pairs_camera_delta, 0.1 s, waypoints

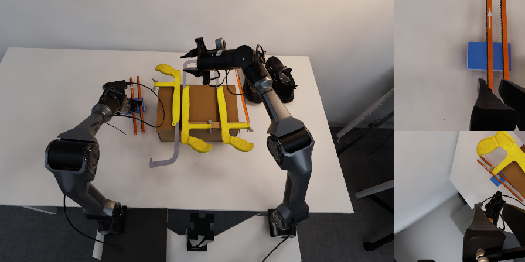R -36 -229 766, -79 -12 60, 19 89 42, 35. L -288 -95 935, -13 1 99, 98 -16 13, 23. Camera 886, 2 -46 -89

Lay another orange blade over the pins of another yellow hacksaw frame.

R: position x=-8 y=+0 z=-11 rotation rx=+1.0 ry=-1.8 rz=+0.1 grip=-1 | L: position x=+11 y=-1 z=+14 rotation rx=+2.6 ry=+1.3 rz=+0.5 grip=+1
